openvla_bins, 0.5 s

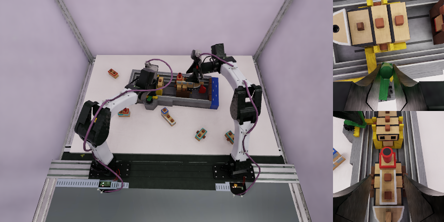R 115 -193 984, -92 8 37, 11 -87 47, 53. L -77 -123 1009, 21 -34 92, 97 21 -14, 18. Camera 935, -2 -48 -88

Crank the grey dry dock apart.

128 128 128 128 128 128 158 105 140 123 128 128 126 0
